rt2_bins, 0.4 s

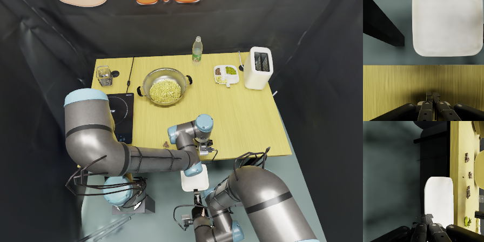R 5 -36 -4, 82 3 -57, 57 3 82, 3. L 223 -71 51, 0 0 -100, 0 100 0, 4. Camera -149 46 1096, 46 -2 -89, -6 -100 0

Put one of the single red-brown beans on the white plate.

0 128 128 128 128 128 128 255 109 131 128 128 128 128 255
